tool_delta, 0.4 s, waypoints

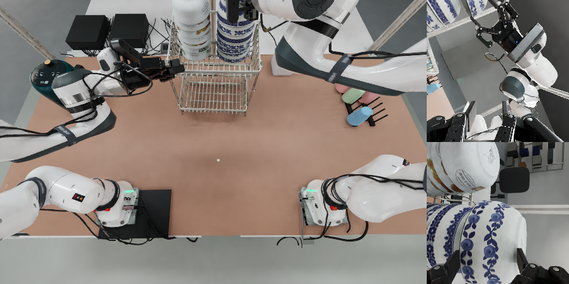R 89 304 621, -19 41 89, -8 -91 40, 76. L -111 387 395, 98 -19 8, -13 -90 -42, 39. Camera 936, -1 93 36, 100 2 0

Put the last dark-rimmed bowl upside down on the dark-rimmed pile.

R495500504499499500460 L500501500500500499501
